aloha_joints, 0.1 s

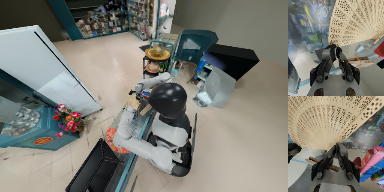R joints 32 -36 -38 -93 34 27 57, 457 -280 31, 12 17 -98, 1 -98 -17, 0. L joints 153 86 -143 -86 -89 31 -19, 403 -79 11, 7 -35 -94, -1 -94 35, 0. Camera 84 307 1041, 25 -54 -80, -91 -41 -1
[2.676, 1.504, -2.495, -1.494, -1.554, 0.541, -0.325, 0.00, 0.555, -0.630, -0.666, -1.621, 0.589, 0.472, 0.989, 0.00]

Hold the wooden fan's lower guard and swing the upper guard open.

[2.679, 1.506, -2.493, -1.493, -1.554, 0.542, -0.325, 0.00, 0.548, -0.610, -0.660, -1.635, 0.576, 0.475, 0.998, 0.00]
